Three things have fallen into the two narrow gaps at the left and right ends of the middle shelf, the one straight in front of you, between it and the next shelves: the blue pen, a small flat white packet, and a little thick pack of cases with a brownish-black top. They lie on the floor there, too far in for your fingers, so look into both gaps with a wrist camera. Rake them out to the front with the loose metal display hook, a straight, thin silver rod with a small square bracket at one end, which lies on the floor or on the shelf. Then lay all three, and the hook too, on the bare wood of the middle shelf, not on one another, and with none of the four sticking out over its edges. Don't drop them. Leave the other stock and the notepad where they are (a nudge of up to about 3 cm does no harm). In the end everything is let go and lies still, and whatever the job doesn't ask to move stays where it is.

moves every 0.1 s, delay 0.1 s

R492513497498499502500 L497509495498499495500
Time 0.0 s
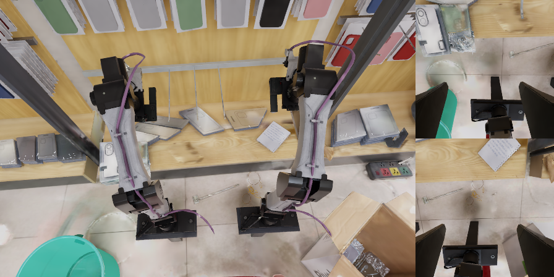C561 R557670371499587550600499504087 L438669361495587548600502506087

R485526494496499505500 L494518489496499491500
R479533491496499507500 L493523485496499487500
R481519491499499506500 L497512489500501490500
R479517490500498506500 L500509492502502489492
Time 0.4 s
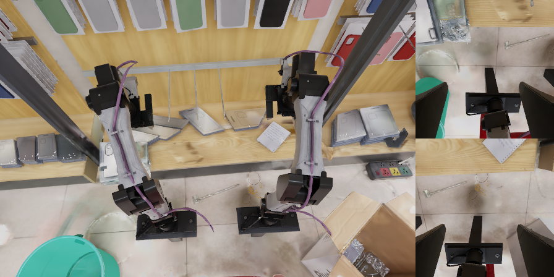C561 R555681369496590543600503504087 L435677357501592540599494510087

R478521492501498506500 L500510493503502488492
R474529490499498508500 L497516492502501486495
R480521492499499507500 L500511496503502489500
R480520492499499506495 L500510500503503489495
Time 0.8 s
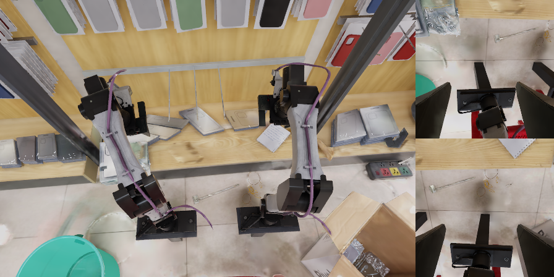C561 R549692366490592538599509505087 L433684353513592537597481513079

R478523494500499506495 L499512502503502487495
R475529491499498507500 L496517502501501485500
R481521492499499506500 L497514505501501488500
R481521493499499506500 L497514509501502488500
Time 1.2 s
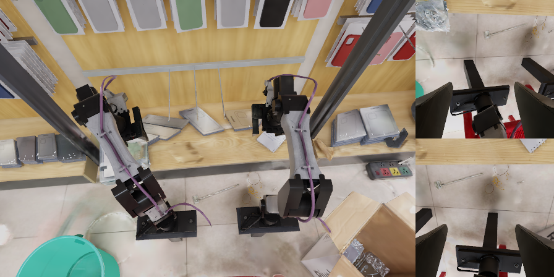C561 R543702364486593534599513506083 L432690352524591535594469515075

R479523494500499506500 L496515510501501487500
R476530492498499506500 L493519511500500485500
R481521493499499505500 L495515510501501488500
R481521493499500505500 L495514513502501488492
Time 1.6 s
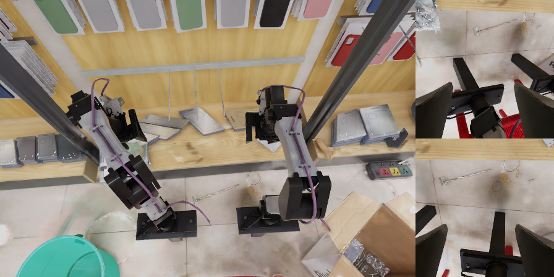C561 R539711362482593532598516506083 L430695353534588532590460517075

R480525494500500506500 L495515517502500487492
R477531491498499506500 L492519520501499485495
R482522491498499505500 L493513517502499488500
R481522492499499505495 L493512520503499488500
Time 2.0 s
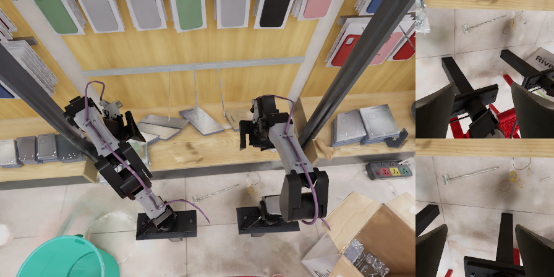C561 R534721360479593529598520507083 L428702356545584528583448520067

R479526494499499505494 L492511525503498488500
R476533490497499505500 L490516530502498486500
R482525491497500504500 L492511524503498489500
R482527489496500503500 L492512526504497490492
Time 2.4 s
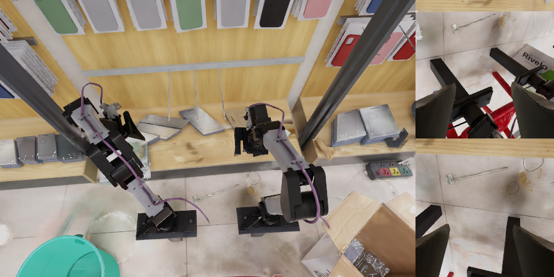C561 R528732357476593527597523508077 L426711362557578525574438524067

R480529490497500503500 L492513530504496489492
R478535488496499503500 L491519534502496487500
R484527489496500502500 L493515527502496489500
R483527489496500502500 L496504519504496493500
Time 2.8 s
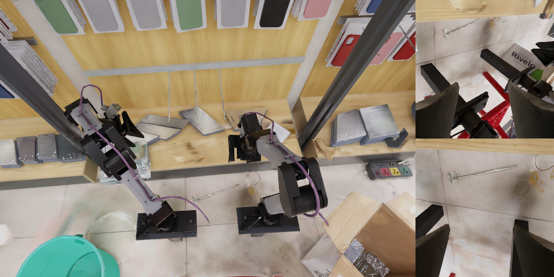C561 R522742354474593524596525508077 L424719368566572524566430528060

R480529491 L497494514506497497500
R478535487497499501500 L497491512506497499500
R486527487496500499500 L496493511505498499500
R486527489498500499493 L497493510505498499500
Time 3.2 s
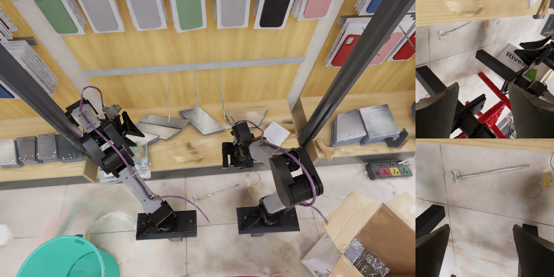C561 R516752351471593521596527510077 L424719369567570525565429528060

R482529493500500498493 L496494510505498499500
R479535489499499497500 L497494509505498499500
R487527489498500497500 L497495509505498499500
R487526491500501496500 L497495509505498499500
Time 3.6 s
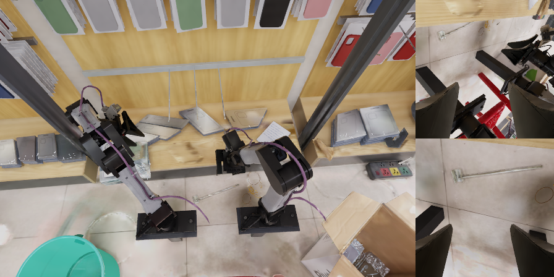C561 R510761349470593521595527513070 L424719369567570526565429527060

R483528496503500496500 L497494508504498499500
R479534494504499495500 L497494508504498499500
R488526493502501495500 L496495509504498500500
R488526494503501494494 L496495509504498500500
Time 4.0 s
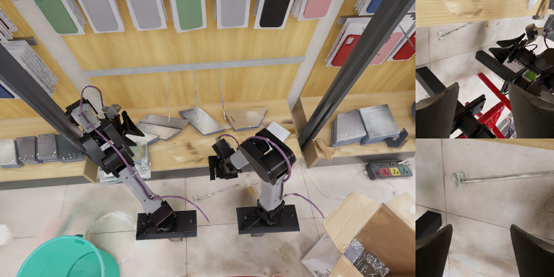C561 R503770346471593523595525517070 L424718370567570526564429527060

R483527499506500495494 L497495508504498499500
R477533498507499494500 L497495508504498499500
R483523502506500495500 L496495509504498500500
R478521508509501496500 L496495509505498500500
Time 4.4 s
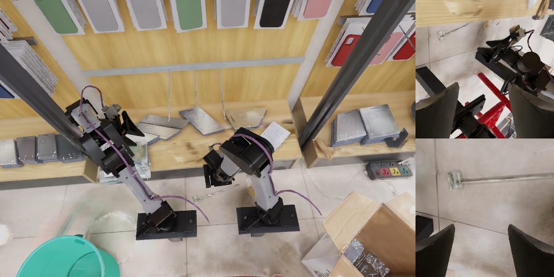C561 R498782341477594524596518522065 L424718370567570526564429527060

R472522512512501497500 L497495508504498499500
R468529508513499496500 L497494508504498499500
R478522507510500497500 L497494508504498499500
R479522507511501497495 L496495509505498500500
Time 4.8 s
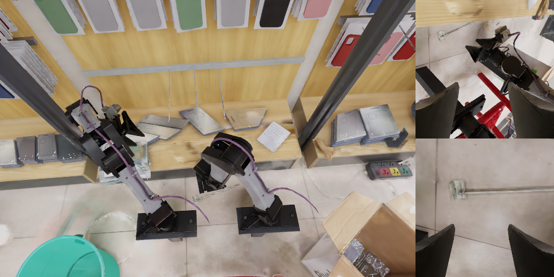C561 R491789341478592531595514526065 L424718370567570526564429528060

R475524508514500497495 L496495509505498500500
R470528505515499497500 L497494508504498499500
R478522504512500497500 L497494508504498499500
R482518506512501498500 L497495508504498499500
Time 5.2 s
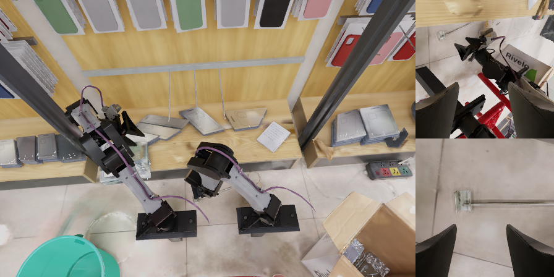C561 R484800339480590540595507532060 L424718370567570526564429528060

R483515507512501500500 L497495509504498500500
R483515505512500500500 L497495508504498500500
R487513504510500499500 L497494508504498499500
R488510505509501499500 L497494508504498499500
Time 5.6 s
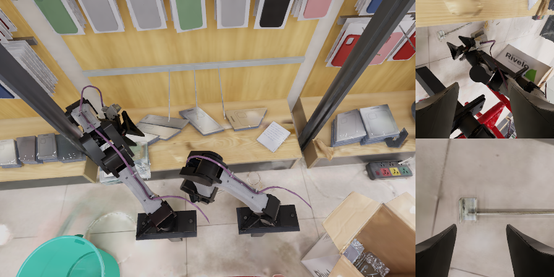C561 R480805338480586547594503534060 L424718370567570526564429528060

R488507506509501500500 L497495508504498499500
R487505506508501501500 L496495509505498500500
R489505505507501501500 L496495509505498500500
R489506505507501501500 L497494508504498499500
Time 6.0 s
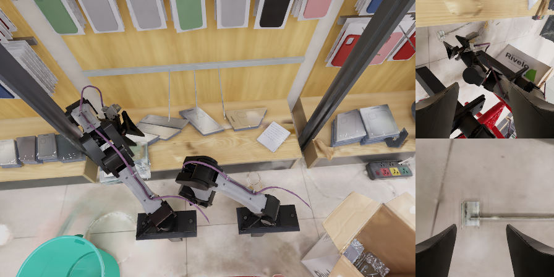C561 R479808338480584550594501535060 L424718370567570526564429528060

R489506504507501500500 L497494508504498499500
R490504504506501500500 L497495508504498499500
R492501505505501501500 L496495509505498500500
R494500505504501501500 L497495508505498500500
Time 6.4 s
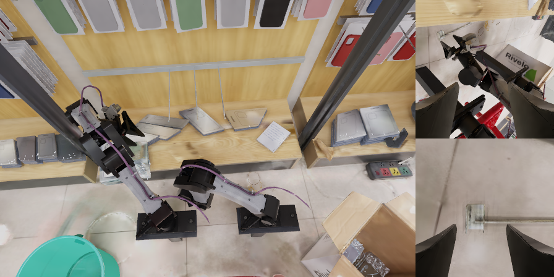C561 R477810338480582553593500536060 L424718370567570526564429528060

R495500505504501501500 L497494508504498499500
R495500505503501501500 L497494508504498499500
R495500505503501501500 L497494508504498499500
R495500504503501501500 L497495508505498500500
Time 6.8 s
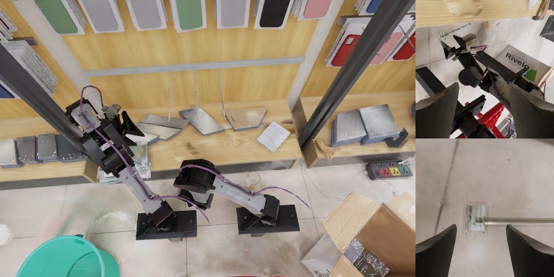C561 R477810338480582553594500535060 L424719370566570526564429528060

R495500504503501501500 L497495508505498500500
R495500504503501501500 L497494507504498499500
R495500504503501500500 L498494507504498499500
R495500504503501500500 L497494507504498499500
R496500504503501501500 L497494507504498499500
R497500503 L497494508504498499500
R498500502 L497495508504498499500
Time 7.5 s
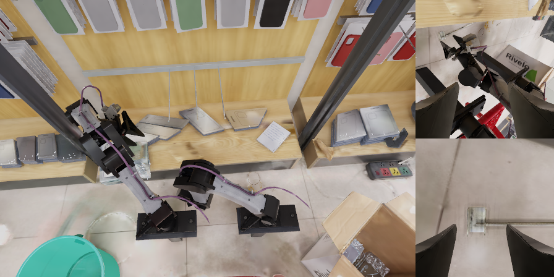C561 R476810338480582554594500535060 L424719370566570526565429527060

R498500502 L497495508504498499500
R497500502 L497494508504498499500
R497500502 L497494508504498499500
R497500502 L497495508504498499500
R497500502 L497495508504498499500
R497500502 L497495508504498499500
R497500502 L497494508504498499500
R497499502 L497495508504498499500
R498500502 L497495507504499500500
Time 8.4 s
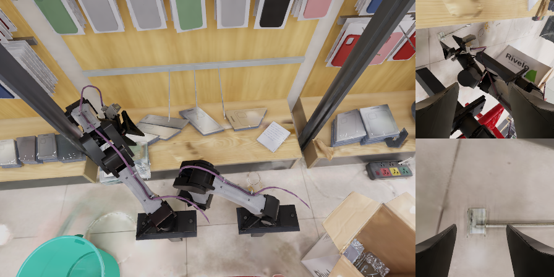C561 R476810339480581555594499534060 L424718370566570527564428527060

L497496506503499500500
L497496506503499500500
L497496506503499500500
L497496506503499500500
L497496506503499500500
L498497505
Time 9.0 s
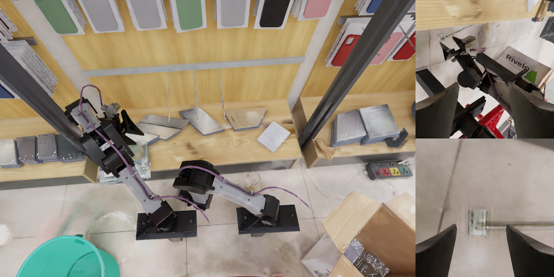C561 R475810339480581556594500534060 L423717371566570528565428526060

L499499503
hold
hold
hold
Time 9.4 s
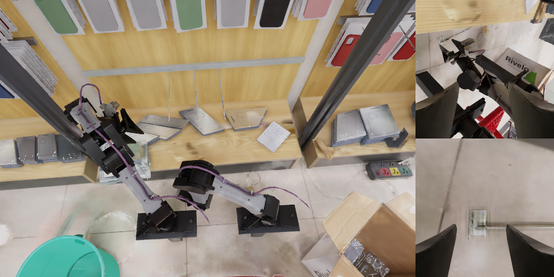C561 R475810339480581556594500534060 L423717372566569529564428525060

R497505500
R495509500500499500500
R495510499
R498509498
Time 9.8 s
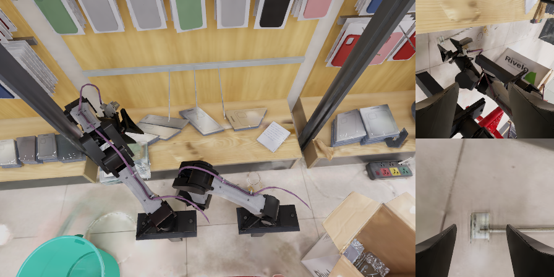C561 R474812339480580556594500534060 L424717372566569529564428526060

R498508499
R498508499
R499508499
R500508499
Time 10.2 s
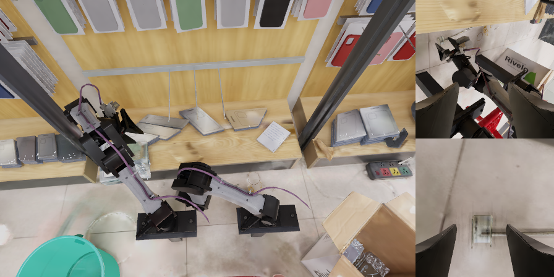C561 R474815339480580556594500535060 L423717372566569529564428526060

R500508499
R500505499500499499460
R500502499500499499460
R499500499500499500460
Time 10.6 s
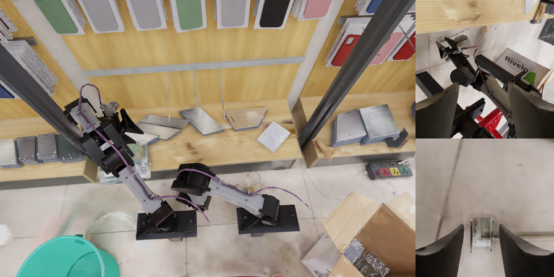C561 R474817339480580556594500535026 L423717372566569529564428526060

R500500498500499500475
R500500498500499500475
R500500498499499499475
hold
